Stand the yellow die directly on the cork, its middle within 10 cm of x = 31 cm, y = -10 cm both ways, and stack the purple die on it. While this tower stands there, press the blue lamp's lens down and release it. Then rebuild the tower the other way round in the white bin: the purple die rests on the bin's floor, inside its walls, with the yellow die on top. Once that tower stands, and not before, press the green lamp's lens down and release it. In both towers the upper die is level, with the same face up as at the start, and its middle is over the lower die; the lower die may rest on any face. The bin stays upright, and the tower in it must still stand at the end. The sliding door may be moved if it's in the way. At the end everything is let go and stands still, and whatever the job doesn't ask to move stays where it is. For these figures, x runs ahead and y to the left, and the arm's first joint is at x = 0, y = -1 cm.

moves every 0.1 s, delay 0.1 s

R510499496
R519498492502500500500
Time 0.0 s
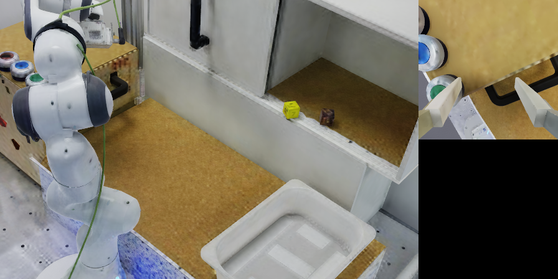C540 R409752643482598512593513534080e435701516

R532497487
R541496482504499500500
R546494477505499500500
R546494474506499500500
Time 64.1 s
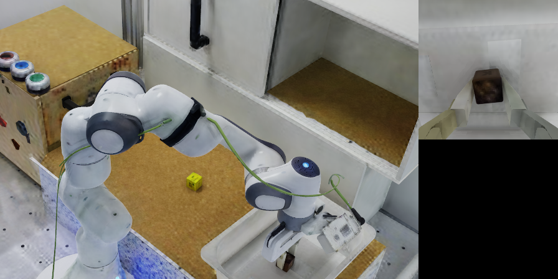C540 R573816506500600499570500571038e465702516

R499501503
R500500503
R500500502
hold
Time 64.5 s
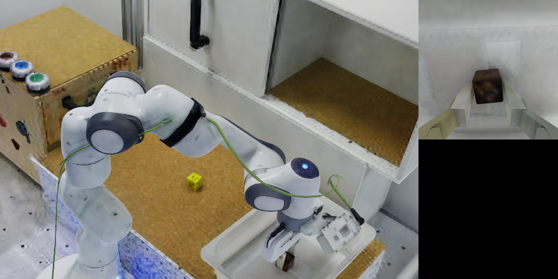C540 R573817507500600500570500572038e465702516

hold
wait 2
R499500500500500501540
R499500500500500501540
R499500500500500500537
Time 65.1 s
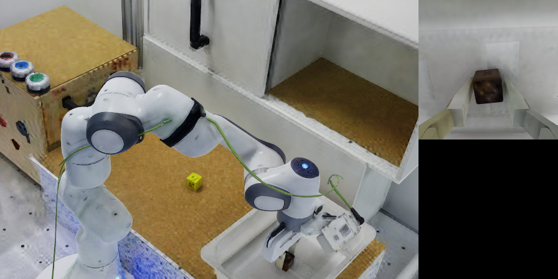C540 R573817507500600500570500572063e465702516

R500500500500500500517
hold
hold
hold
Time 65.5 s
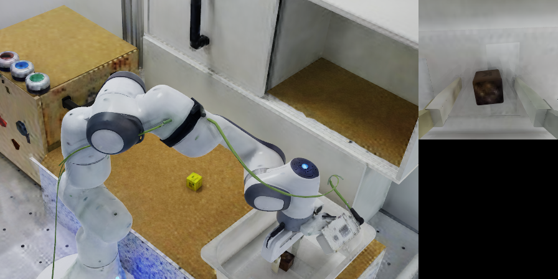C540 R573817507500600500570499572079e464702516

hold
R500492500
R500485500
R500471500
R499458500
R497448500
R494442502
R490442505
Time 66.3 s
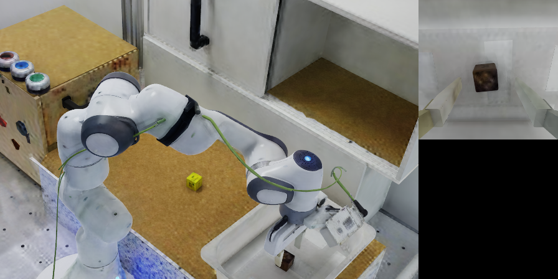C540 R574808508501600502569498573079e462702513

R485444508498501501500
R479450514
R474455519497501501500
R469464524497501501500
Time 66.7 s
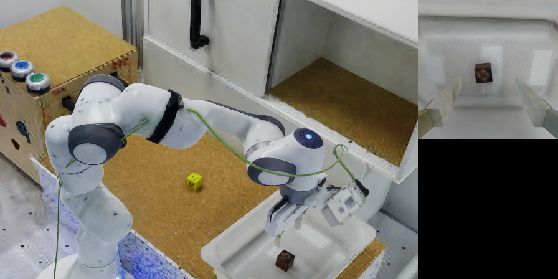C540 R572794512501600503567498574079e455701508

R466470526497500501500
R463478528497500500500
R460484528497500500500
R459489529497501500500
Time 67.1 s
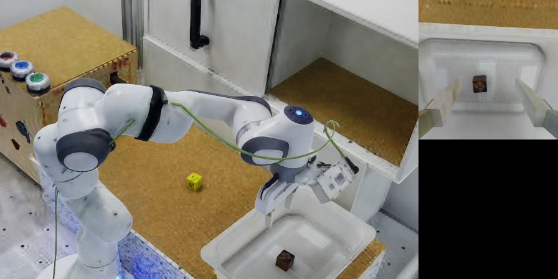C540 R565786522500600503566498576079e447702503

R458491529497501500500
R459494528497501499500
R459495528496501499500
R459497528496501499500
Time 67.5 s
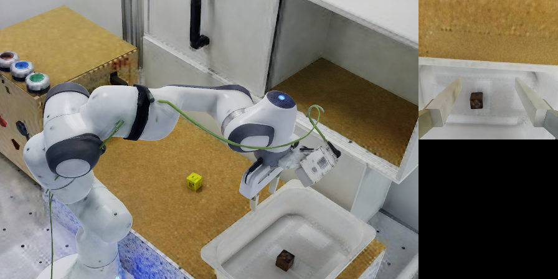C540 R554784535499600504564498577079e440703499

R460498528496501499500
R461499527496501499500
R461501527497501498500
R462503527497501498500
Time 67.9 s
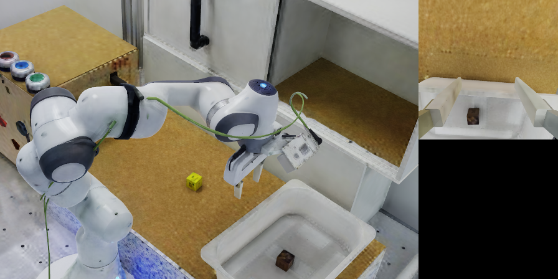C540 R544785546499600503562499579079e436704496

R462504527497501498500
R463506528498501498500
R464507529
R465509531499501498500
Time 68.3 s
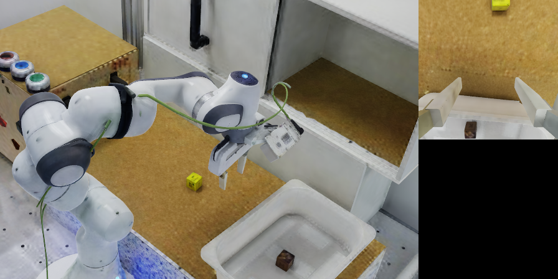C540 R535787554498600501560500580079e433705494

R467511532
R468513532500501498500
R468514532
R469516531
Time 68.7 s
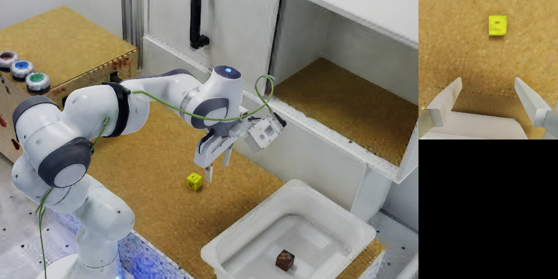C540 R525791565498600500558501582079e432706493

R471516530500502498500
R479512521500502498500
R483513516500502498500
R488513513500503498500
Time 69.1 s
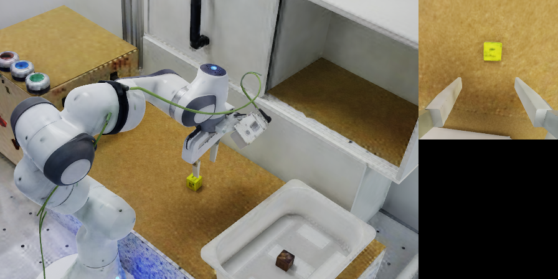C540 R516796574498600501556501583079e433706493

R489514511500503498500
R490513511499503498500
R493510508499504498500
R496509507499504498500
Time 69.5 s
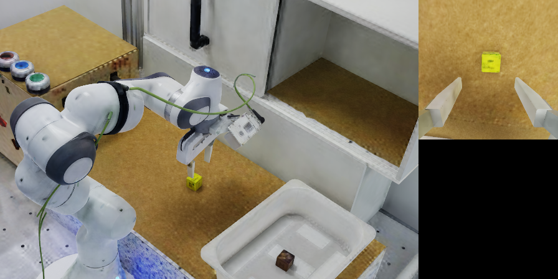C540 R513800577498600501555500583079e433705493

R498509506499504498500
R499509505499503499500
R498510505499503499500
R498510505499503499500
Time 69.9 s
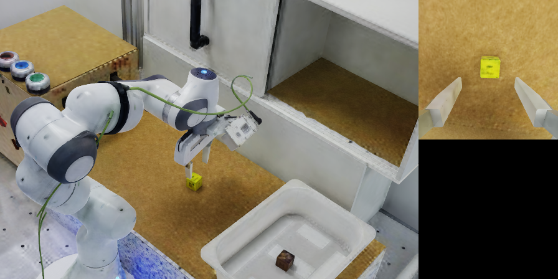C540 R512802578499600501555500583079e433705494

R499510505499503498500
R499507504499504498500
R500504503499504498500
R501502502499504499500
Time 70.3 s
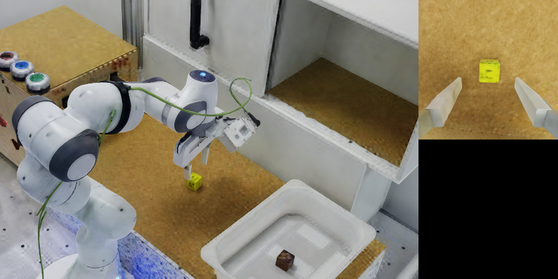C540 R511804579499600501555500583079e434705495

R501501502499503499500
R501501502499503499500
R501501501499503499500
R502501501499503499500
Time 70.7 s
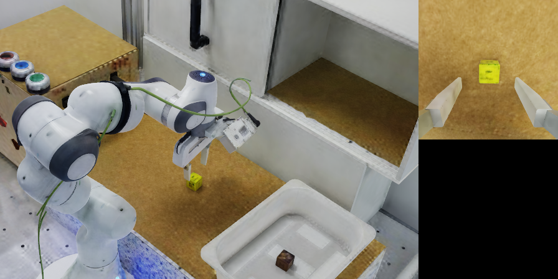C540 R511804579499600501556500583079e434705495

hold
hold
R502500499
R502499499
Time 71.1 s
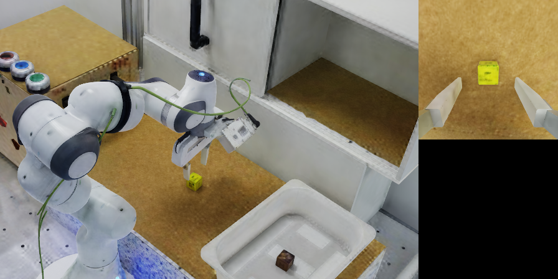C540 R511805580499600501558500582079e434705495

R502499499
R502498498
R502499498
R502499498
R502499499
R502499499
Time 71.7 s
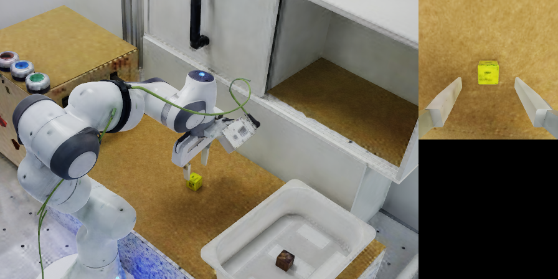C540 R511805580499600501558500581079e434704496

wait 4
R499508500
R498516501499499499500
R498523501
R498526500
R497525499
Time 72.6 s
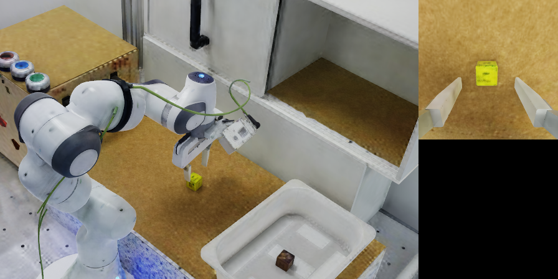C540 R512807580500600500558500582079e435704497

R498521499
R498517499
R499515499
R499514498
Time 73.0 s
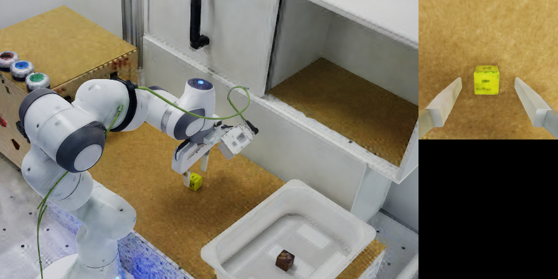C540 R511813581500600500557500582079e437703500

R499513498
R499512497
R499511498
R499509498
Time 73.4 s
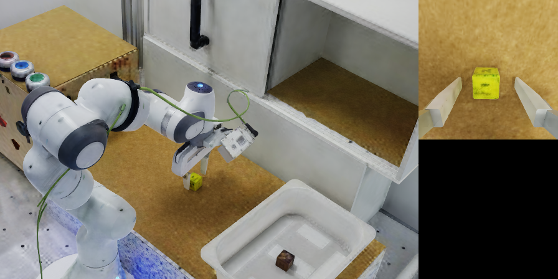C540 R512815581500600500557500582079e438703501

R499507498
R499505498
R499504497
R499503497
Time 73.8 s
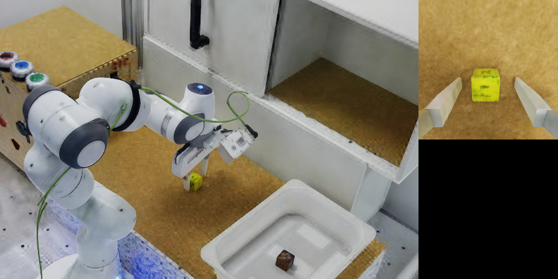C540 R512817581500600500557500582079e438702502

R498503497
R498502498
hold
hold
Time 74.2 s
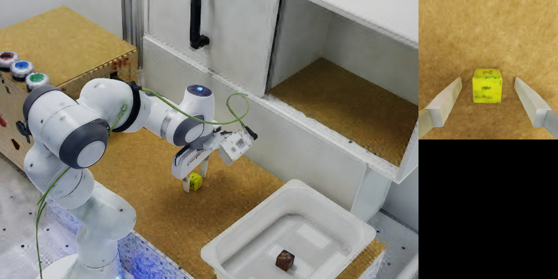C540 R511818580500600500557500582079e438702501

R499498500
R499498501
R499498501
R499498501
R499499500
R498499500
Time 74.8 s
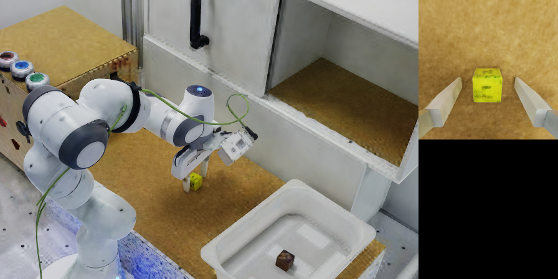C540 R512817580501600500558500582079e438703501

hold
hold
hold
hold
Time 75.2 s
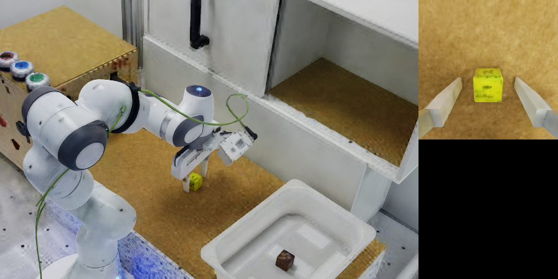C540 R511817580501600500558499582079e438703501

hold
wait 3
R500500500500500500460
R500500500500500500460
R500500500500500500460
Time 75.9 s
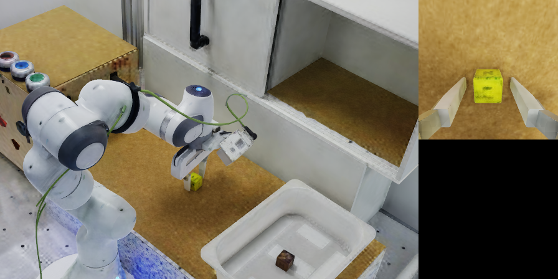C540 R511817580500600500558499582046e438703501

R500500500500500500460
R500500500500500500465
R500500500500500500466
R500500500500500500466
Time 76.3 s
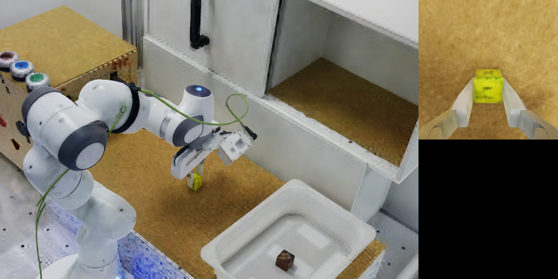C540 R511817580501600500558499582036e437703500

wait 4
R500493500
R500486500
R501472499
R502460498
R507452494
R512450489
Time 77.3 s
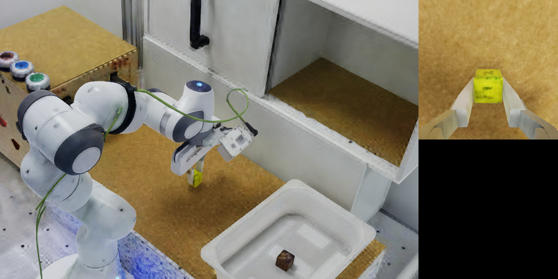C540 R511811580500600500558499582036e436704497

R518455481
R524461474
R528467469499500501490
R530470466
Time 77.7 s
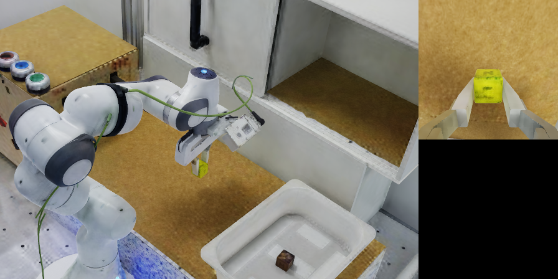C540 R515799575501600501559498580036e432706492

R531472466
R532472466
R532473466499498501490
R532474466
